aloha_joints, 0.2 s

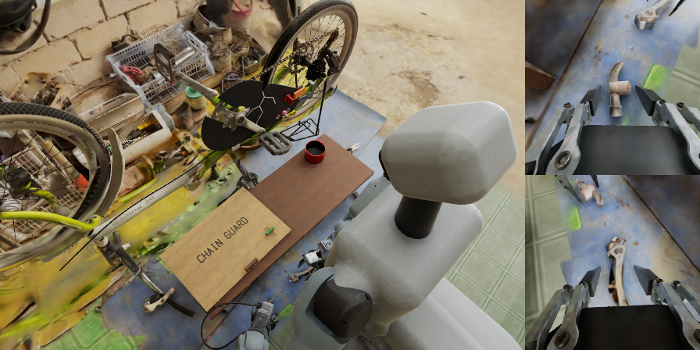R joints -28 54 -82 89 38 -10 11, 190 11 19, 15 56 -82, 97 -26 -1, 61. L joints 84 -36 11 -87 -12 -1 14, 181 219 19, 28 -49 -82, -87 -50 0, 61. Camera -18 423 1436, 41 -36 -84, -67 -74 0
[1.475, -0.628, 0.187, -1.523, -0.213, -0.012, 0.244, 0.60, -0.497, 0.937, -1.439, 1.550, 0.669, -0.180, 0.196, 0.60]

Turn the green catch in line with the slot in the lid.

[1.497, -0.576, 0.174, -1.591, -0.243, 0.010, 0.246, 0.61, -0.466, 0.899, -1.436, 1.626, 0.679, -0.225, 0.187, 0.61]
